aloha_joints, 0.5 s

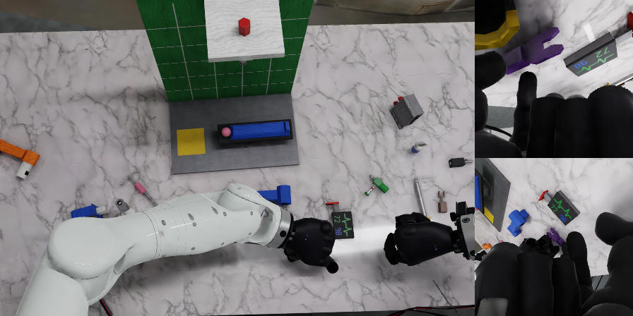R joints 23 -36 -95 -84 -79 22 -69, 297 -358 108, 13 -1 -99, -2 -100 1, 20, tips -13 -143 195, -2 -163 187, -30 -137 94, -13 -136 82, 2 -128 80. L joints 33 -88 20 -59 66 -24 28, 278 -189 22, -20 -2 -98, 0 -100 2, 22, tips -31 152 184, -21 171 180, -29 139 85, -18 136 76, 1 130 70. Camera 165 -24 1124, 29 0 -96, -2 -100 0
[0.572, -1.541, 0.355, -1.026, 1.158, -0.414, 0.484, 0.23, -0.031, 0.152, 0.184, -0.021, 0.171, 0.180, -0.029, 0.139, 0.085, -0.018, 0.136, 0.076, 0.001, 0.130, 0.070, 0.397, -0.631, -1.650, -1.463, -1.376, 0.381, -1.210, 0.22, -0.013, -0.143, 0.195, -0.002, -0.163, 0.187, -0.030, -0.137, 0.094, -0.013, -0.136, 0.082, 0.002, -0.128, 0.080]

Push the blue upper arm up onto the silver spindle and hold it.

[0.506, -1.485, 0.314, -1.150, 1.103, -0.441, 0.408, 0.28, -0.030, 0.152, 0.184, -0.021, 0.171, 0.180, -0.029, 0.139, 0.085, -0.018, 0.136, 0.076, 0.001, 0.130, 0.070, 0.398, -0.631, -1.650, -1.463, -1.376, 0.381, -1.210, 0.24, -0.012, -0.143, 0.194, -0.002, -0.162, 0.187, -0.030, -0.137, 0.094, -0.013, -0.136, 0.082, 0.002, -0.128, 0.080]
